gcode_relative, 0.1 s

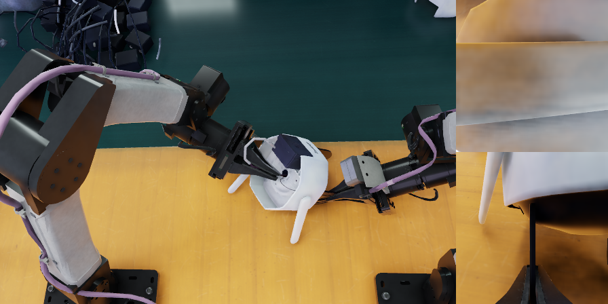R 163 -125 40, -15 89 -44, 99 17 0, 3. L 186 -17 105, -50 -85 -16, 72 -51 47, 3. Camera -12 -15 690, 37 11 -92, 2 -99 -11

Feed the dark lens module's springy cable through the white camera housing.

T1 G91 G1 X0.0 Y0.0 Z0.0 A0.0 B0.0 C0.0 S0.0
T2 G91 G1 X0.4 Y-1.4 Z-2.7 A0.3 B-0.9 C0.8 S0.0
